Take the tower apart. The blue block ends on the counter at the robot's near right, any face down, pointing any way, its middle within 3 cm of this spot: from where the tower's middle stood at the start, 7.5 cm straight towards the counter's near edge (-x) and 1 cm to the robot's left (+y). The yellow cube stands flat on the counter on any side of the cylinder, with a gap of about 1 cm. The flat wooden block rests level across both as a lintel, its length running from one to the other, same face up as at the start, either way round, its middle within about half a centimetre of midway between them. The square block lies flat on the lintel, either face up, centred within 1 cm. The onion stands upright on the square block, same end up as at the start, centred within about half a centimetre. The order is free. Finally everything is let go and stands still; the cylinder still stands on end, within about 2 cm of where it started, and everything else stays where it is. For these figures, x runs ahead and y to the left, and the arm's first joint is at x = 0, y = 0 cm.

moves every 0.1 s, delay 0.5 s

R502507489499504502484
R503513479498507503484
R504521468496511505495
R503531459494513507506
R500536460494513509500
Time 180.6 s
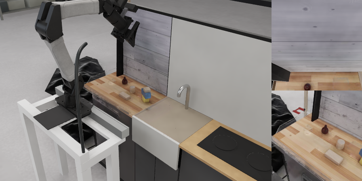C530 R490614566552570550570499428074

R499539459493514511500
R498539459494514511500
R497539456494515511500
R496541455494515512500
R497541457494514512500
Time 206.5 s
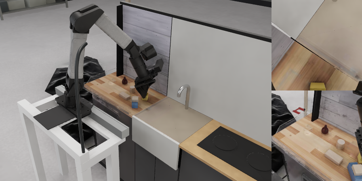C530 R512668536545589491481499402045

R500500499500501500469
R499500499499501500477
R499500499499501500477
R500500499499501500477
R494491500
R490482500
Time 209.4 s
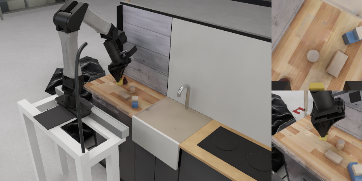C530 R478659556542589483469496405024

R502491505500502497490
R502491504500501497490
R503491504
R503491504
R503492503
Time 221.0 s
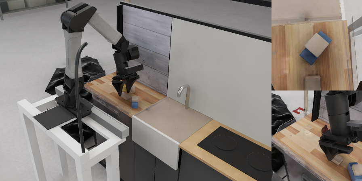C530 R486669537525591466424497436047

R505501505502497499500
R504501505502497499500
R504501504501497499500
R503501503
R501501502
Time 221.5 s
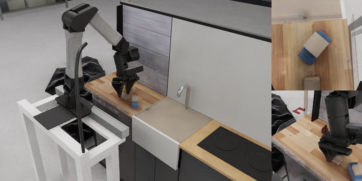C530 R486670537524591466424496436047

hold
hold
hold
hold
R500499500500500500460
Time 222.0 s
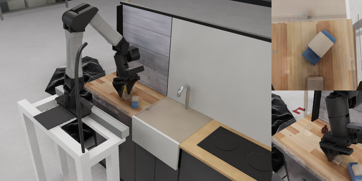C530 R487671538526591468425497434047

R500499500500500500460
R500499500500500500468
R499499499500500500476
R499499499500500500476
R499499499500500500476
R494491498500499500490
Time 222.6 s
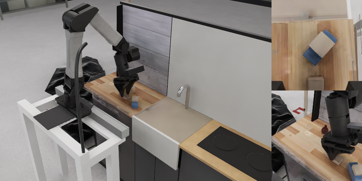C530 R487671538526591468425498433024

R489482497500498500490
R486476500500494500490
R484473504500490500490
R485473514499483501490
R487473522498478502490
R493472528499477501490
R499471530501478499490
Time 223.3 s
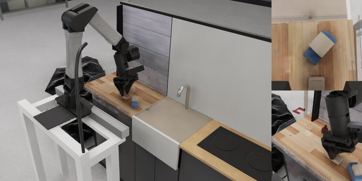C530 R487668538527591469426499433024

R501474525501482499490
R500481515500488500490
R500483512500490500490
R500485512500491500490
R500485513500491500490
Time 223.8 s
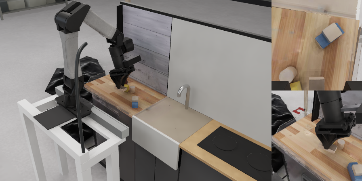C530 R482661547533591476445498416024

R501486514500491500490
R501487512500492500490
R500489511500493500490
R499490510499493501490
R499491510499494501490
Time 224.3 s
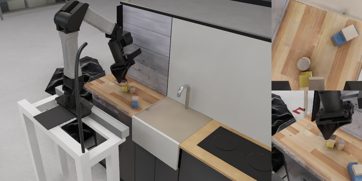C530 R482657552536591481457498410024

R500492508499495500490
R500494505499497500490
R500495503
R500495503
R500495502
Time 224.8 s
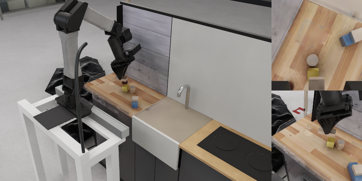C530 R482654555538591485465499406024

R500495502
R501495502
R501497502
hold
hold
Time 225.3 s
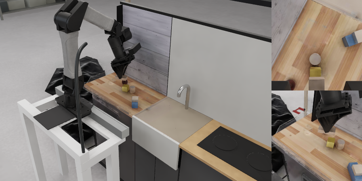C530 R482654556538591485467498406024

hold
hold
hold
R506506497
R512512495
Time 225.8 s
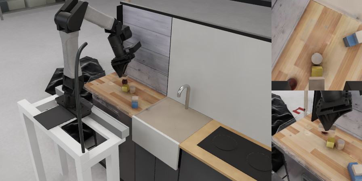C530 R482653557538591485468498405024

R517517494
R519519494
R517518496
R513517496
R510516497
R509515497
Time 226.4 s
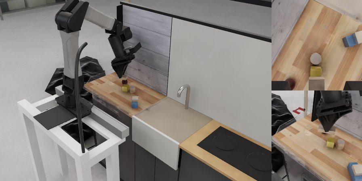C530 R483655556537591484469496405024

R508515497
R506514498
R505513498
R505513497
R505512497
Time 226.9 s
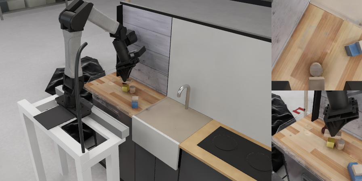C530 R488658554538591484469496405024

R503512497
R501511498
R500509498
R500509498
R500509498
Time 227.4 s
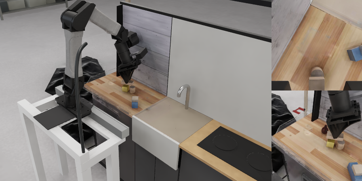C530 R491660554539591484469496405024

R500507498
R501504500
R501501501
hold
hold
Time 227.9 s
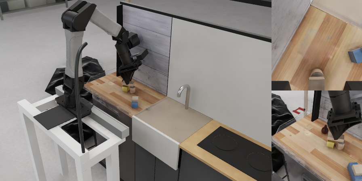C530 R491662554538591484469497405024

hold
hold
R500500499500500500522
R500499499500500500522
R500499499500500500522
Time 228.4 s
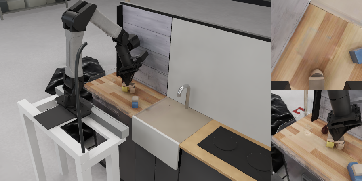C530 R491663554538591486468498405024

hold
R495492499
R491484498
R486478486499497498500
R482472475499495497500
R484472462498492495507
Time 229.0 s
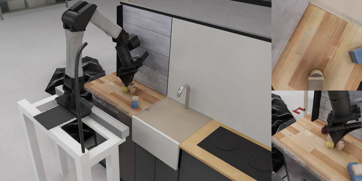C530 R491663554538591485468498405047

R488477455496489493507
R493482452494488493500
R498485454495486492500
R505486461496485490500
R508488468498485490500
R509489477499486491500
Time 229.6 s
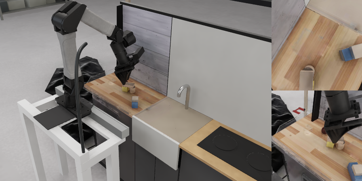C530 R487656545544589489474501404055

R508491487499488493500
R509493492500490494500
R508495493500491494500
R508496492501493494500
R507495493501493495500
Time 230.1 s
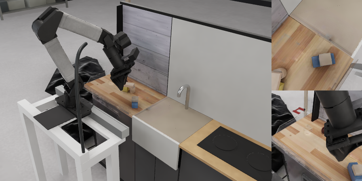C530 R486653527552585491486498401054

R508494495501494495500
R507494498501495495500
R507497499501496495500
R508498500501496496500
R507498500501498496500
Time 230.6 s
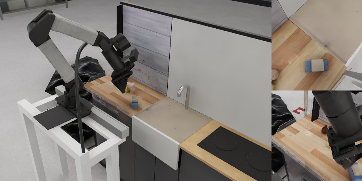C530 R488653522555583494494497400054

R506497501501498497500
R504497502501499498500
R503497501
R502497501
R502497501
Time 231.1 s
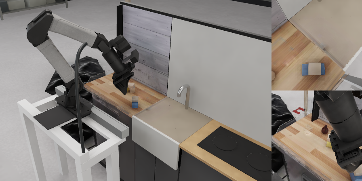C530 R490654521557582497497498400054

R502498501
R502497501
R502498501
R501498501
R501498501
R501498500
hold
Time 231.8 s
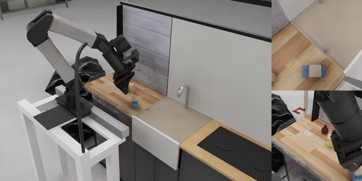C530 R491653521558581498498498400054

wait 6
R510504502501499498500
R518509503501499498500
R517510503
R515517502
R513517502
R510516501500499502500
R507517500
R506517500500500503500
R505517500
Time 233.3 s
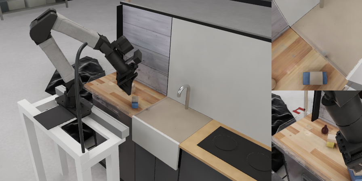C530 R495655522560580499499500400054

R503514500
R502514499
R501515499499500503500
R499515499498500504500
R497515499498499504500
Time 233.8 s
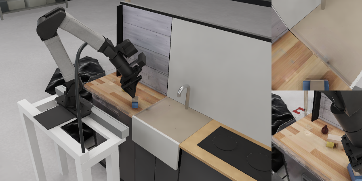C530 R499659522560580499499500400054

R497514498499500504500
R497513498499500504500
R495513498499500504500
R494512498499500504500
R495511499499500504500
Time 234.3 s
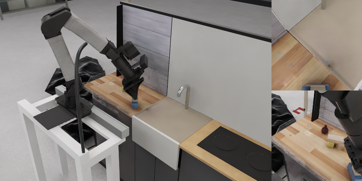C530 R501661522560580499499500400054

R494511499499500504500
R494511498499500504500
R494511498499500504500
R494510499499500503500
R495507499
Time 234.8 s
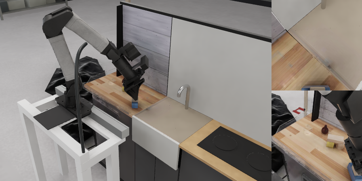C530 R502661522560580499498500400054

R496504499
hold
hold
hold
R500501500499500500460
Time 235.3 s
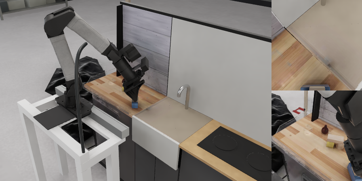C530 R500664521558582499498500400054

R500500500499500500460
R500500500500500500460
R500500500500500500474
R500500500500500500475
R500500500500500500475
R495493501
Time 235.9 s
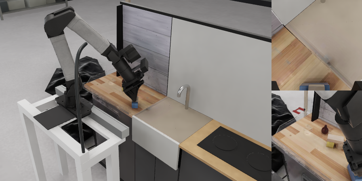C530 R500664521557582499498499400026

R489486502
R486481508
R484478515
R484479525499503501490
R487478531499506501490
R493475530499509499490
R497475531500511498490
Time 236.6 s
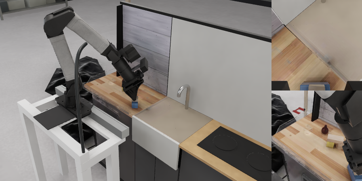C530 R499662522558582500500500400026

R497480530499512499490
R495485530498511500490
R495488529498511500490
R497489525498511500490
R498490521499510500490
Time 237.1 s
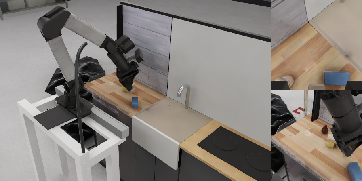C530 R494656537558582502504500400026

R500491512499509499490
R500494506499508499490
R501497504498507499490
R502500504498505498490
R503501504499504498490
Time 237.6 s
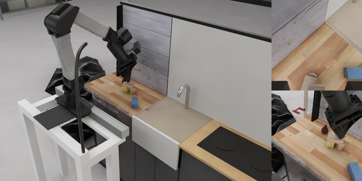C530 R491654551556583499499499400026

R504501503500504497490
R505502502500504497490
R505503503501504497490
R504505503500503497490
R503506502500503497490
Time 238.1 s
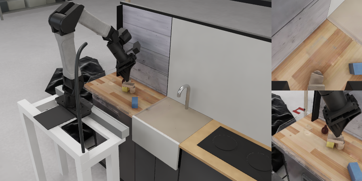C530 R490657553555583496496498400026

R503505501500503497490
R503502500500503497490
R504499500500503497490
R503498500500503497490
R503498500500503498490
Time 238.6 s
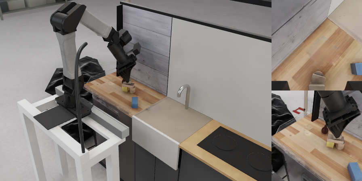C530 R490659554556583495495498400026

R503499500500503498490
R502499500500502498490
R502499501
hold
hold
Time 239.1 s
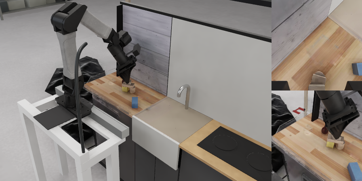C530 R491659554556583495494498400026

hold
hold
R500499500500500500522
R500499500500500500522
R500499500500500500521
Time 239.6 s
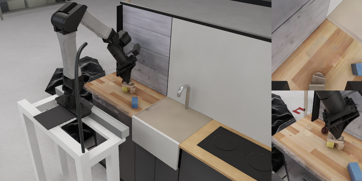C530 R491659554557582494492498400026

hold
R494491500
R488483499
R484482499500497499500
R483480498500496498500
R483484503500494496507
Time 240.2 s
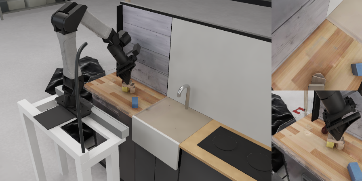C530 R491659554558582494492498400048

R481492505499491496507
R480501511498488495500
R484503514499487494500
R491500519501487492500
R499496514502491493500
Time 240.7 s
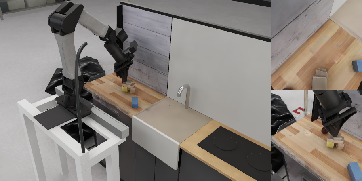C530 R488655557560580498497500400050

R501496513502492493500
R501498512501492494500
R499500512500491495500
R499501510500492496500
R500502508499493496500
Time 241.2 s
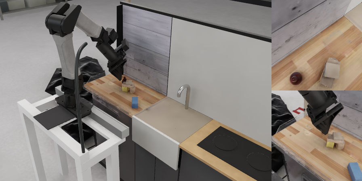C530 R480657562564577506512498401055

R499504506498493496500
R498505506498493497500
R498505505498494497500
R500504503498495498500
R500503500498496498500
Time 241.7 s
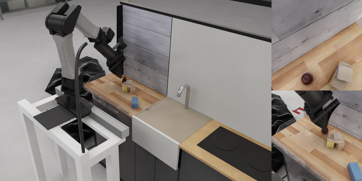C530 R480656567567573514519501402055

R500502498498497499500
R500502497497498499500
R500502497497498499500
R500502497497498499500
R500502498
